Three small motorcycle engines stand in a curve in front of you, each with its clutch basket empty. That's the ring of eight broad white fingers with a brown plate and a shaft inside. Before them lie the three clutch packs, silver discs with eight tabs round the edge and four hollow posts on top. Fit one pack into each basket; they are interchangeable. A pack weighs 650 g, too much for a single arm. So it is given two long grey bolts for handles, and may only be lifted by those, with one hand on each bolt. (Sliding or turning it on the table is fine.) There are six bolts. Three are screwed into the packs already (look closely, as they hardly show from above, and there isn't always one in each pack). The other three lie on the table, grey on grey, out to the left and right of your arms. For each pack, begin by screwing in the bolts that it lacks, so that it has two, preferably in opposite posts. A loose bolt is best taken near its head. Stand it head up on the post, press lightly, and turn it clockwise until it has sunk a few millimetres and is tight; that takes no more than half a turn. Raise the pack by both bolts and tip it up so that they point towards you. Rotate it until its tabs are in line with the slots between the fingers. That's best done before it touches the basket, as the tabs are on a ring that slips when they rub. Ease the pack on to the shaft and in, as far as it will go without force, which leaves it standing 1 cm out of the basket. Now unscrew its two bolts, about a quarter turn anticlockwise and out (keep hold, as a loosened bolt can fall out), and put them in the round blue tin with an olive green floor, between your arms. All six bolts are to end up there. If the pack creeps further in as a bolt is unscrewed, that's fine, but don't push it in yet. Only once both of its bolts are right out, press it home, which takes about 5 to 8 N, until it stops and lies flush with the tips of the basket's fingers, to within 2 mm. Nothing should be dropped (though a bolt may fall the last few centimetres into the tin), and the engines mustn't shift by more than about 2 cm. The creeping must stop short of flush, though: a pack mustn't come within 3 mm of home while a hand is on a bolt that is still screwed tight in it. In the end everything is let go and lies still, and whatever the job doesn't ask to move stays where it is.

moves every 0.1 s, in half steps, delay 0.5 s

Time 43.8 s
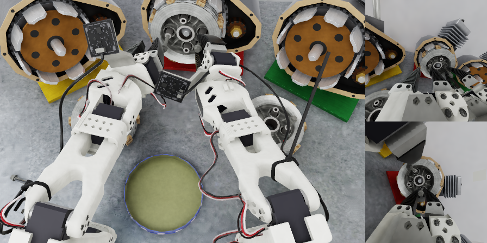C565 R508602337477521595523406526005 L489603332523537590589455495021

R492506490486470442496 L498496503
R495506487484472453496 L498496503
R494498477490480472496
R496494471493488488496 L500496500
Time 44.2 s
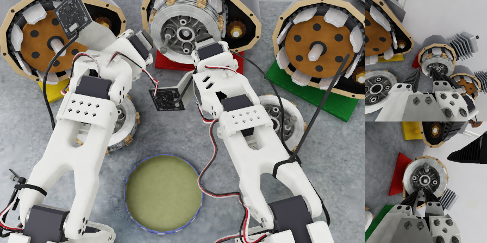C565 R505602336478541588462413531005 L486599332519552584578441519021

R497502476495494494496
R497498491
R497494498
R498494499
